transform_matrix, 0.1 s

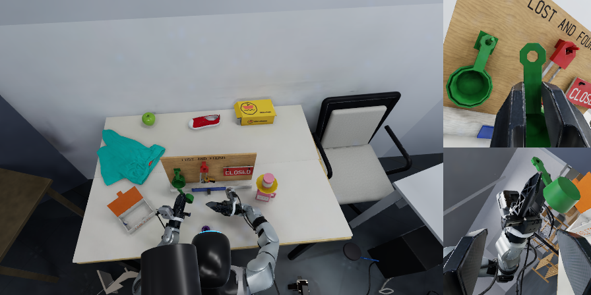R 290 11 151, 1 90 43, 52 36 -77, 60. L 329 128 188, 96 -25 15, -29 -82 49, 14. Camera -82 -23 1177, 55 -2 -84, -5 -100 -1
right matrix: 0.852 0.523 0.011 0.290 -0.234 0.363 0.902 0.011 0.467 -0.771 0.432 0.151; gripper: 0.060
left matrix: 0.000 -0.291 0.957 0.329 0.515 -0.820 -0.249 0.128 0.857 0.492 0.150 0.188; gripper: 0.014

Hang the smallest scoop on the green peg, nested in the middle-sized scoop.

right matrix: 0.852 0.523 0.012 0.290 -0.234 0.362 0.902 0.011 0.468 -0.772 0.431 0.151; gripper: 0.061
left matrix: -0.001 -0.197 0.980 0.342 0.368 -0.912 -0.183 0.137 0.930 0.360 0.074 0.188; gripper: 0.000
